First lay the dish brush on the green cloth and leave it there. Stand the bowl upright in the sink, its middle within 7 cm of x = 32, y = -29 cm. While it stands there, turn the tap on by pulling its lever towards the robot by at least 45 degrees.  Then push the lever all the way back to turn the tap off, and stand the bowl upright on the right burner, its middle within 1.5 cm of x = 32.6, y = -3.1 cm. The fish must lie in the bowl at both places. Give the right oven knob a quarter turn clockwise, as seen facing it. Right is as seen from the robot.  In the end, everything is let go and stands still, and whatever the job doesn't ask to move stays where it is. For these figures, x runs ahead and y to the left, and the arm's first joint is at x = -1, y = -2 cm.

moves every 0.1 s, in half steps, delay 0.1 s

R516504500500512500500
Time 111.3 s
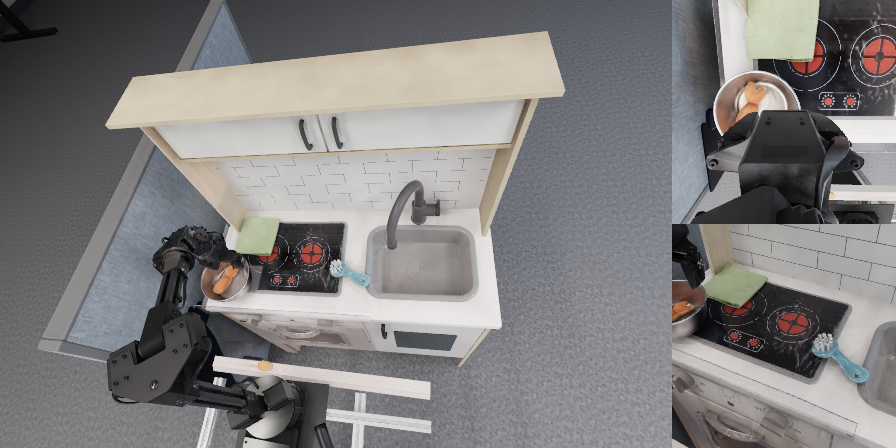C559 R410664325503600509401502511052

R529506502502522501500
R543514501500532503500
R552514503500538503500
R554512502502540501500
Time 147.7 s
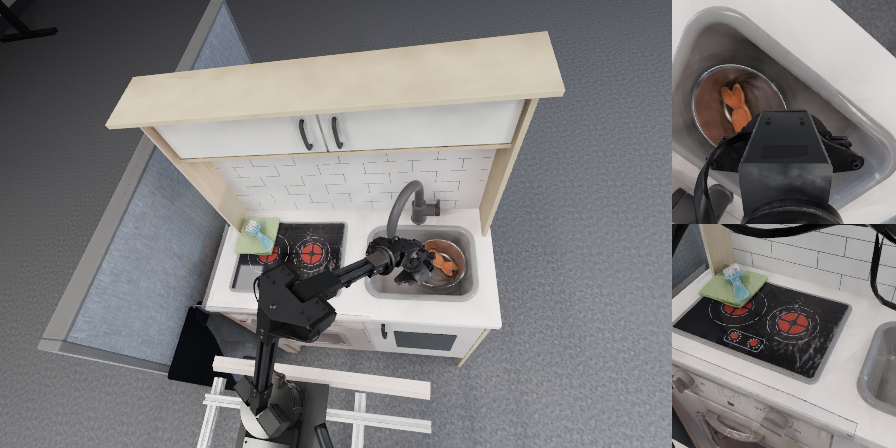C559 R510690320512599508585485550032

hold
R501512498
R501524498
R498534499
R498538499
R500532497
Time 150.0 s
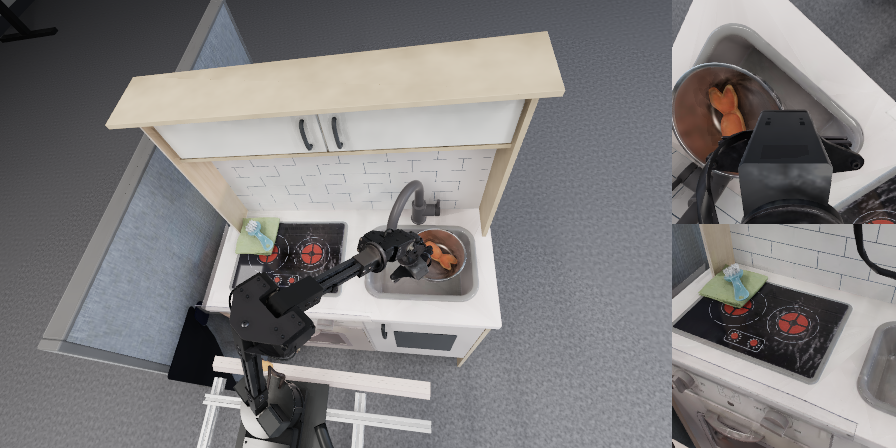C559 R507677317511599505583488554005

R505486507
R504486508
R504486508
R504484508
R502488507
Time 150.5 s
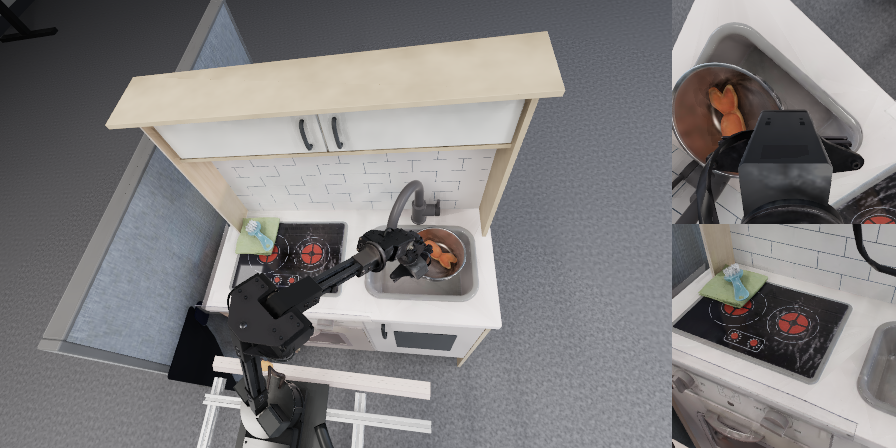C559 R508676317511599507583487554005

R502494504
hold
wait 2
R491498485
R482496471500496500496
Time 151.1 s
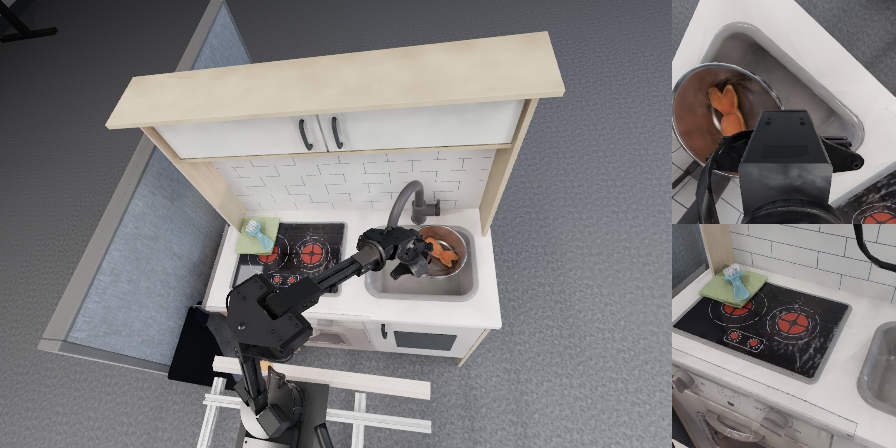C559 R508675318512599508583485554005

R472496449500494500496
R466500434499496502496
R463500427499496502496
R453496440500496500496
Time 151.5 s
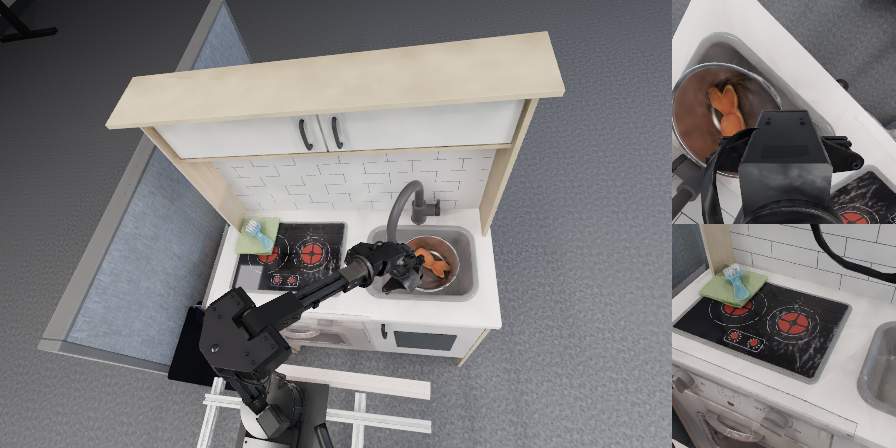C559 R502673307511599508579486559005

R443498447500496500496
R437498454
R458500472
R455500489
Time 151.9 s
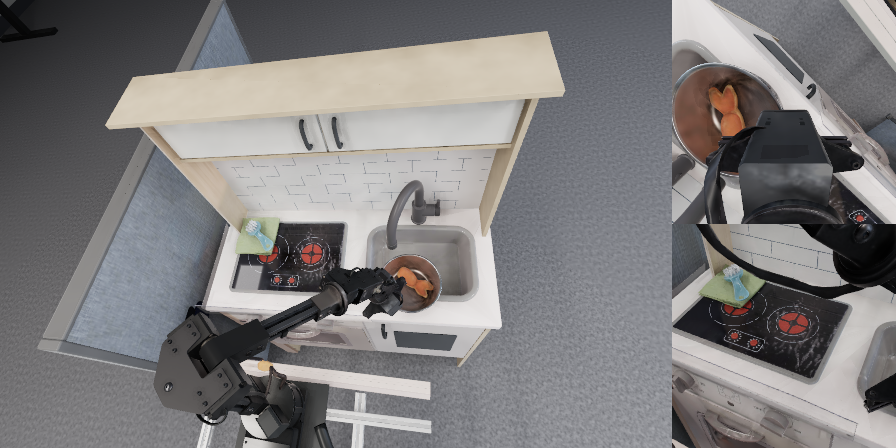C559 R492672298511599509579486560005

R437502498
R419502499
R449500500498492499496
R453502508498492499496
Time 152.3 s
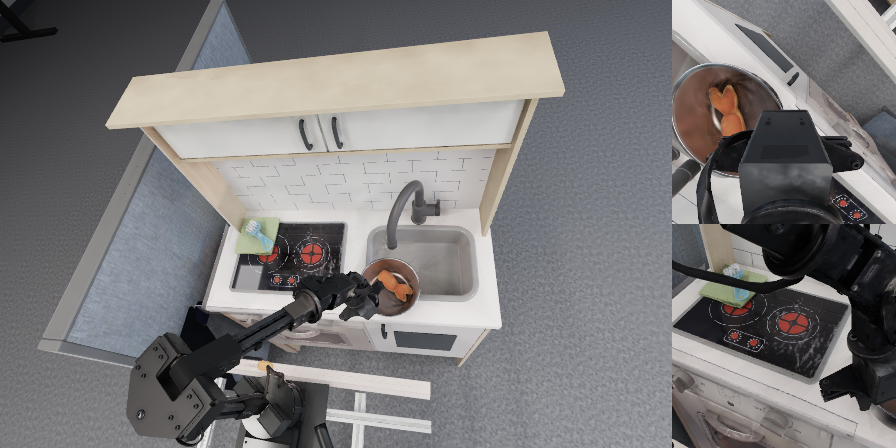C559 R481672299511599510579486559005

R439504515
R423506520496494499496
R449504513496494499496
R452506518496494499496
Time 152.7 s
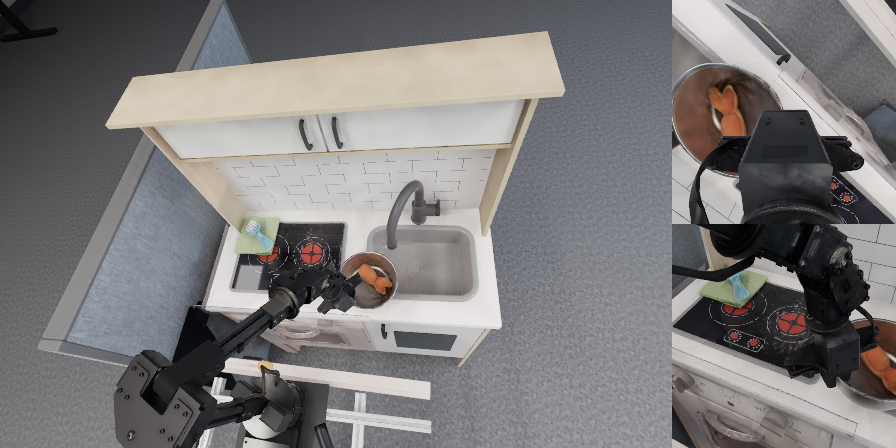C559 R471671303511599511579484559005

R443506526
R431508535496492499496
R453508521496492499496
R457508525496492499496
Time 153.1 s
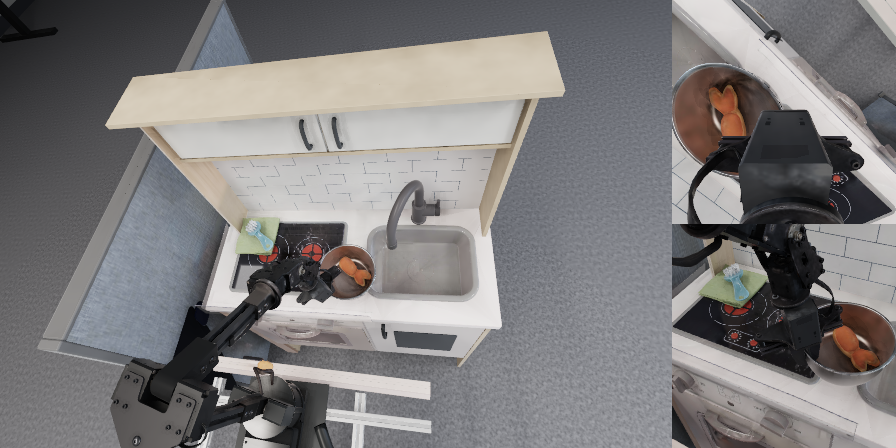C559 R460672308511599510579485559005

R453506537
R441506548497494498496
R461506530497494498496
R459508529497494498496
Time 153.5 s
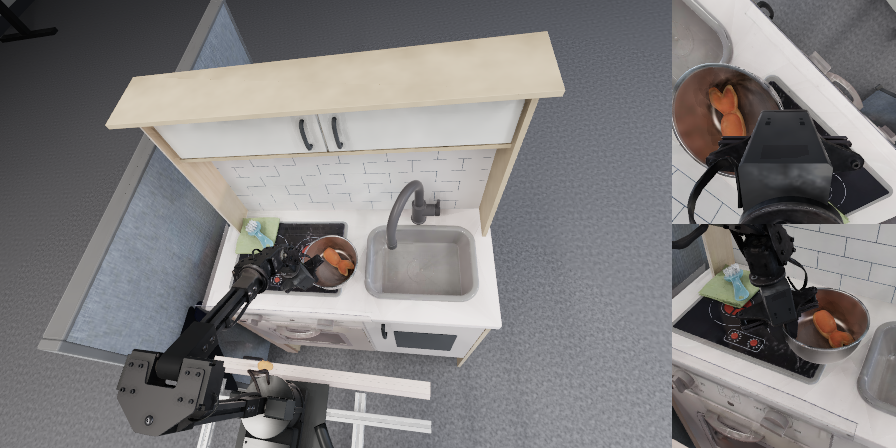C559 R451672315511599510579485560005

R453508537
R444506545497494498496
R461506530497494498496
R471520520
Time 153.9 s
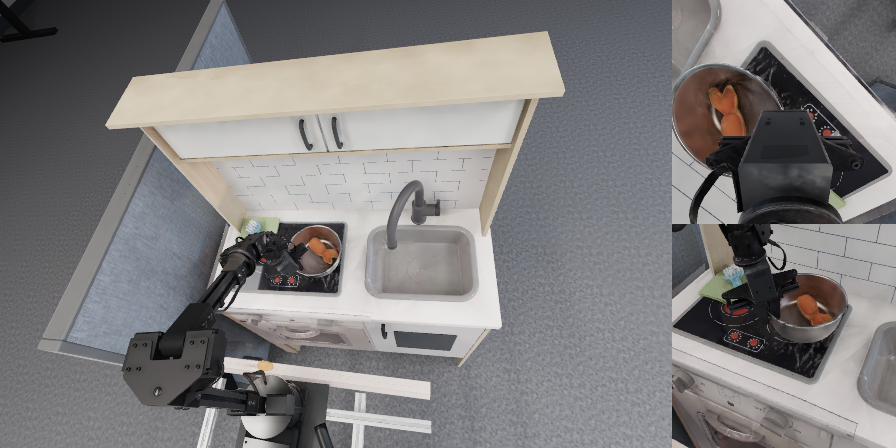C559 R443672323511599510579485560005

R476528517
R479530517
R482524516
R487520513
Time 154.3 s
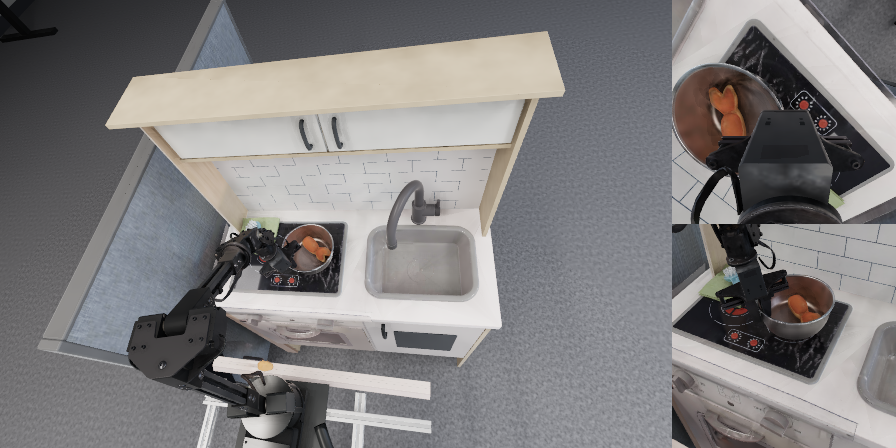C559 R439676325511599507579487560005

R492514507
R496514505
R500518503
R502520501
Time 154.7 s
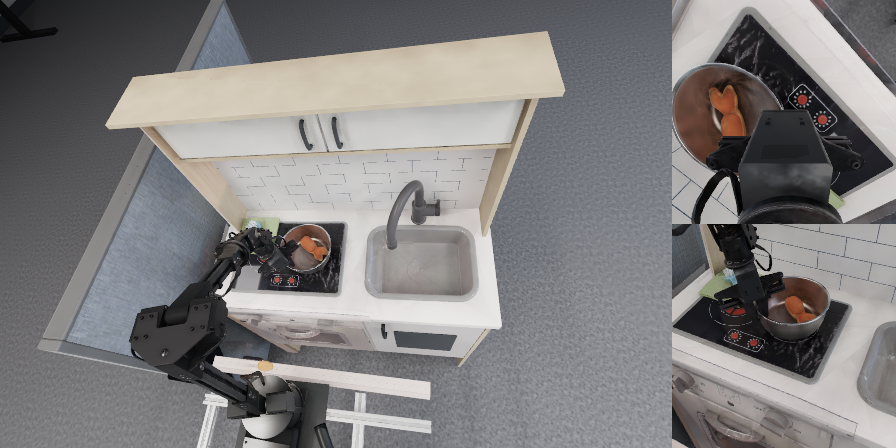C559 R438678326511599508579486560005

R501520498
R501520498
R501518496
R501512496497498498522
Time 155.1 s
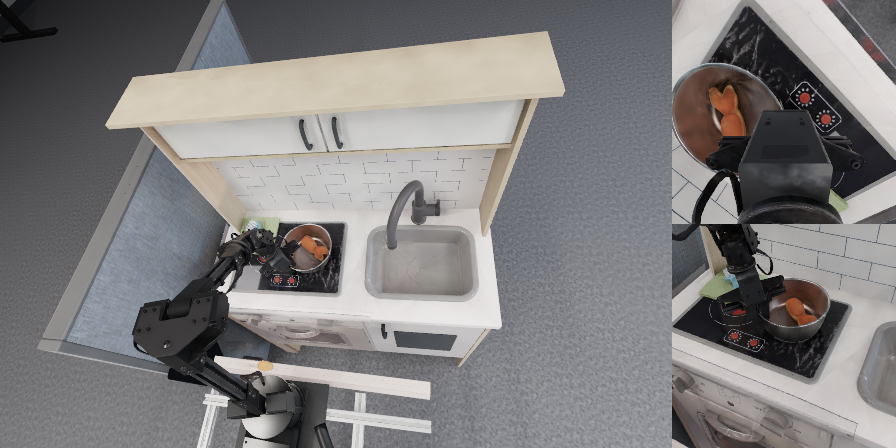C559 R438681327511599509579486560005

R502508494498498496522
R502508494498498496517
R501508496
R501508496
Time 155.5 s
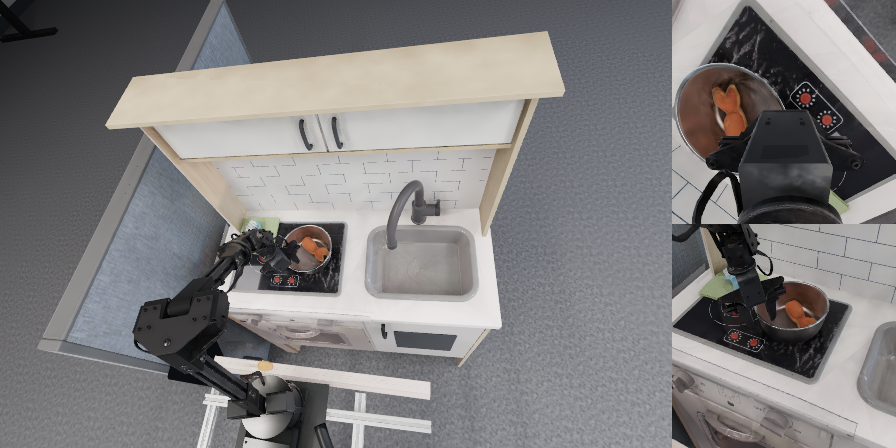C559 R438681328512599509579485560026

R501506496
R500504497
hold
R500504497
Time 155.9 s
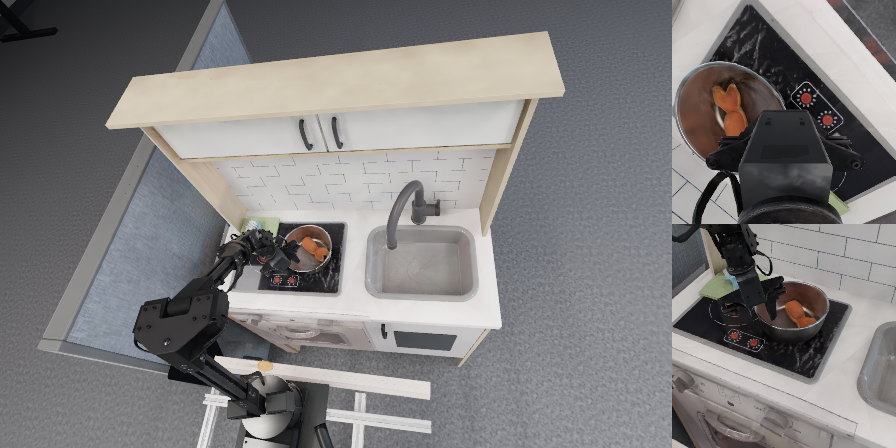C559 R438681328513599509578484560026

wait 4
R500482497501508506500
R497464498505514509500
R500446490509524515526
R505436481512532520526
R518460458511534522515
R533486442509534520500
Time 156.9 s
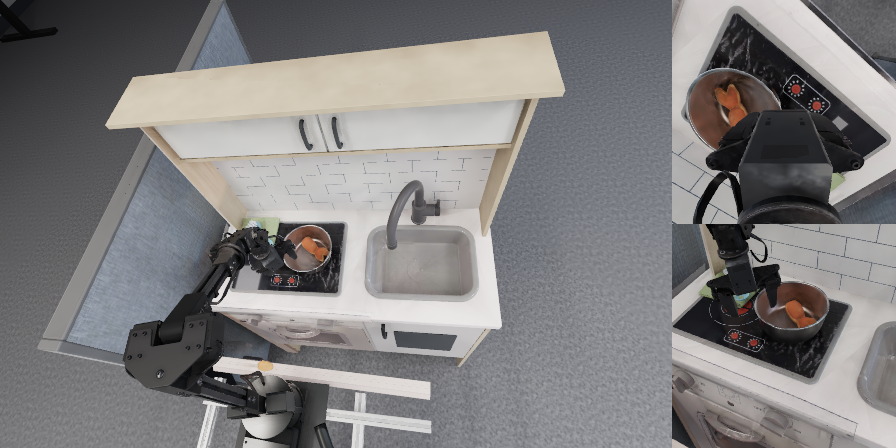C559 R437672323503599514588491546051

R529500451506524515500
R528500456507524513500
R531502445510528516500
R532502451507524513500
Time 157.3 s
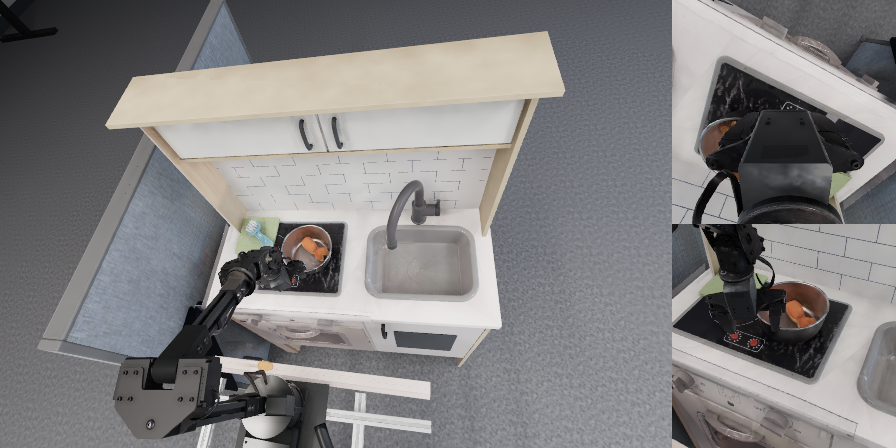C559 R441673312496598517595499530051

R532502451509526515500
R534504445510530516500
R532504451507526513500
R532502454509526515500
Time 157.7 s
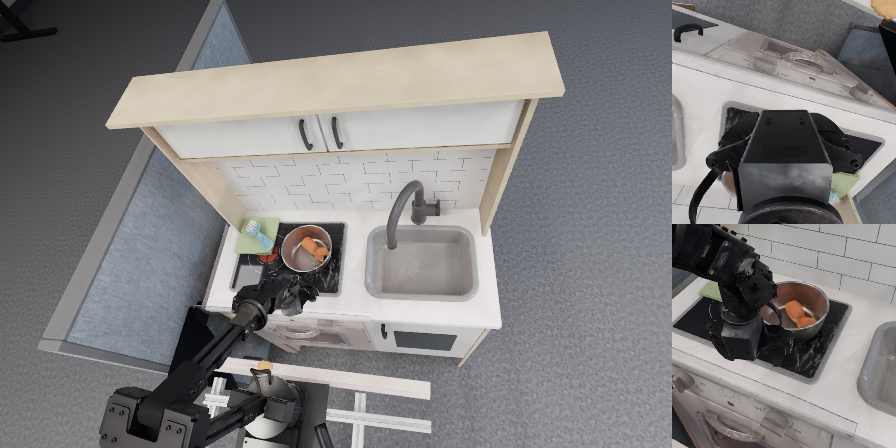C559 R446674303489597522598507516051

R534504445510530516500
R532504451507530513500
R531510455509532515500
R530518453511534519500
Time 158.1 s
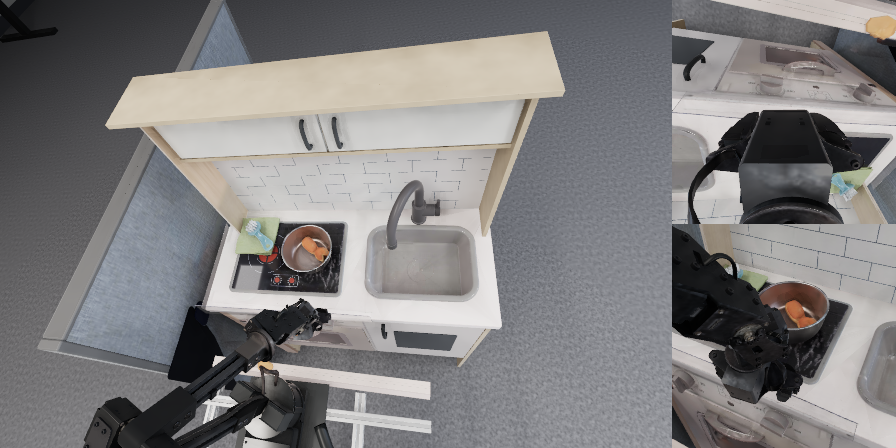C559 R452676294485594530599515502051

R523542462506530515500
R515560481504522511500
R499572502499512507500
R490574512495508506500
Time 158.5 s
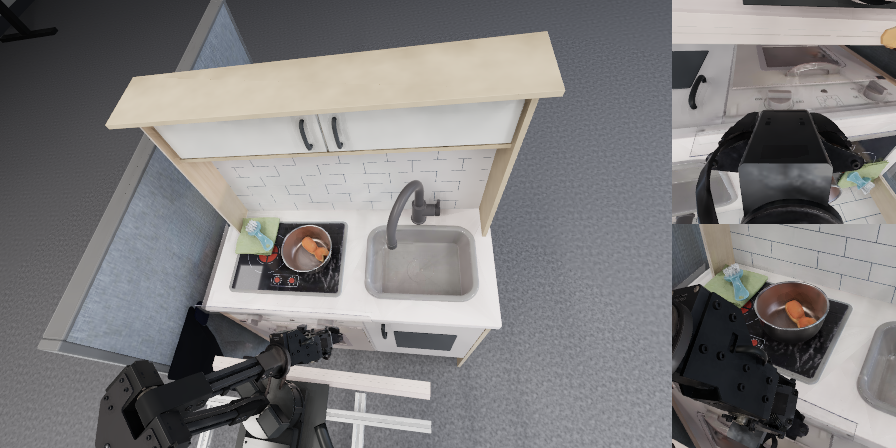C559 R455686291484591538597522489051

R487556513496502505500
R484552513496500505500
R489548517
R487546513
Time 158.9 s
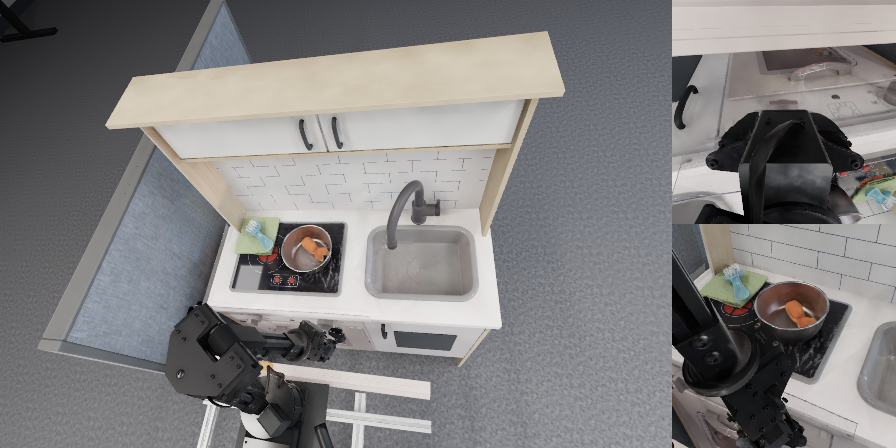C559 R452696294483591538597523488051

R494528511
R498522512
R502520517
R500522516
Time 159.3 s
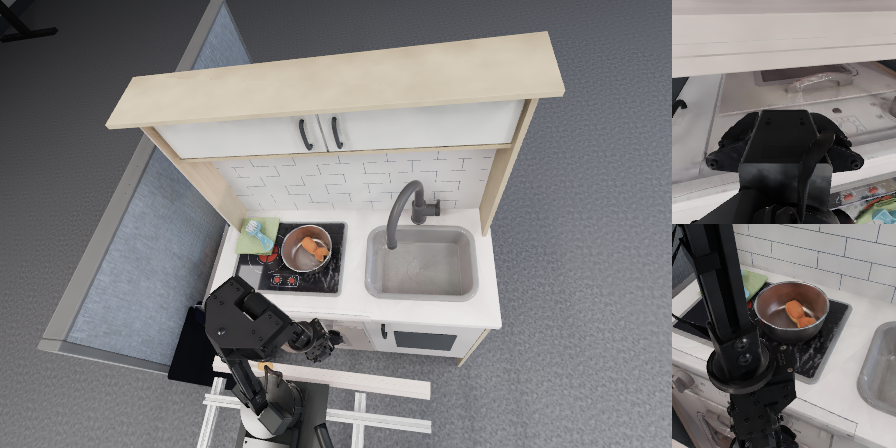C559 R451702294483592535596523487051

R502518517
R503514515
R504508514
R503510515
